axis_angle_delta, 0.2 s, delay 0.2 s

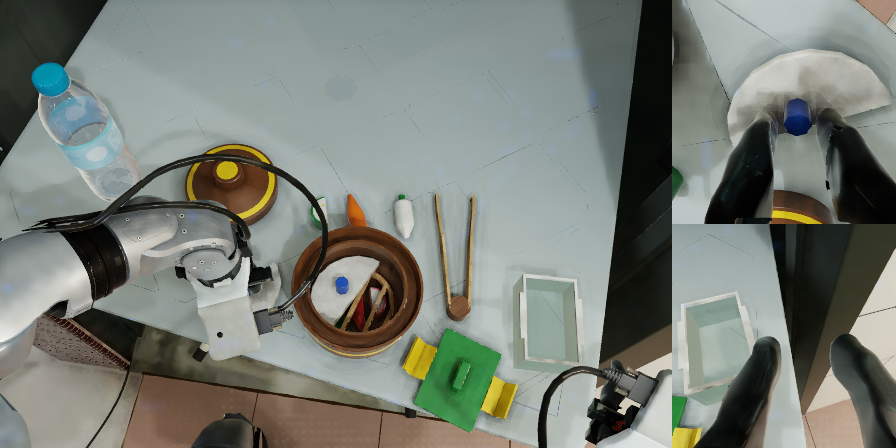R 230 -300 109, 82 -32 -47, -36 -93 0, 26. L 304 100 31, 6 -6 -100, -34 94 -7, 21. Camera 88 -32 681, 43 5 -90, 11 -99 0

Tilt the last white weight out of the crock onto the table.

right position: 0.0 0.0 0.0; rotation: 0.42 -0.81 -0.42 0.1; gripper: 2.6
left position: 0.2 -2.6 8.7; rotation: 0.28 -0.21 0.94 4.4; gripper: 2.0
